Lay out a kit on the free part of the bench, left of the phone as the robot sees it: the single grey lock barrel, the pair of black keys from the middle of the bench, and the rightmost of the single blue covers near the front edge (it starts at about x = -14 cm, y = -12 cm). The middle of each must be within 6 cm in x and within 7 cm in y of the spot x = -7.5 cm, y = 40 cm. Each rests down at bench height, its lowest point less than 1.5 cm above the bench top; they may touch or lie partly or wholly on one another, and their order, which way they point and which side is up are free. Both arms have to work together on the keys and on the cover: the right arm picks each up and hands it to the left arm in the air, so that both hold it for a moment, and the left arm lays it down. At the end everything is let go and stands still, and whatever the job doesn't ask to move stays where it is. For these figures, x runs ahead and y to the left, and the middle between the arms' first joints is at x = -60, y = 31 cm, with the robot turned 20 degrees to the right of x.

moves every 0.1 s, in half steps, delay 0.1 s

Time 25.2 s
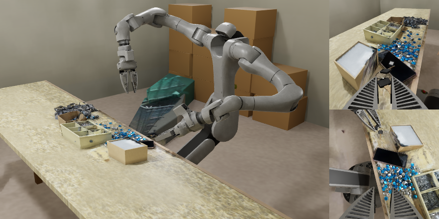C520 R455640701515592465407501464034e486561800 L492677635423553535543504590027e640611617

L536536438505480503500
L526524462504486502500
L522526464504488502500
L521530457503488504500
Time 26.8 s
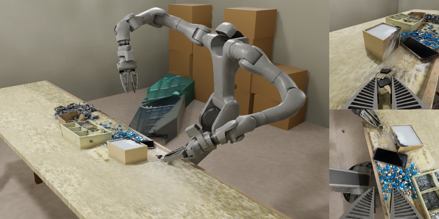C520 R455640701515592465407501464034e486561800 L501694617416549522526502596027e647619626

L501506498
L500506500
L499504502502500501514
L500502500502500501511
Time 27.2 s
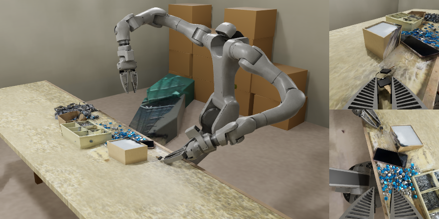C520 R455640701515592465407501464034e486561800 L501696616416549522526502596027e647620626

L502500501500500500506
hold
hold
hold
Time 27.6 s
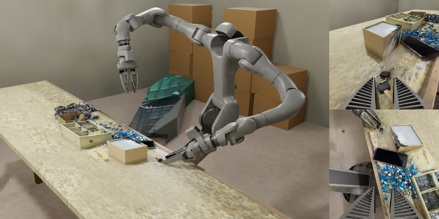C520 R455640701515592465407501464034e486562799 L501696617416549522526501596037e647620626

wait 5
R478522506503506499500e496510495
R424580527510526499500e486536481
R367658568521550500500e478572465
R348722619534564500500e476600457
R368740658541564500500e480610453
